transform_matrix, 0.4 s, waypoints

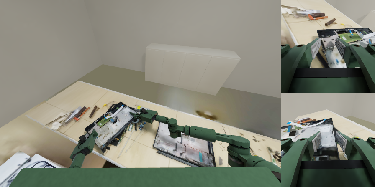R 614 73 70, 53 76 -38, 77 -62 -15, 44. L 429 361 75, 78 29 -56, 48 -85 23, 44. Base. Camera 111 2 724, 75 1 -67, 0 -100 -1
right matrix: 0.349 0.772 0.531 0.614 0.212 -0.617 0.758 0.073 0.913 -0.153 -0.379 0.070; gripper: 0.044
left matrix: 0.408 0.479 0.777 0.429 0.442 -0.848 0.291 0.361 0.799 0.225 -0.558 0.075; gripper: 0.044
base: 0.000 0.000 0.000

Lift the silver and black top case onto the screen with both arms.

right matrix: 0.326 0.815 0.479 0.634 0.236 -0.561 0.794 0.112 0.915 -0.145 -0.375 0.065; gripper: 0.041
left matrix: 0.372 0.547 0.750 0.427 0.473 -0.807 0.354 0.384 0.799 0.223 -0.559 0.065; gripper: 0.041
base: 0.000 0.000 -0.001
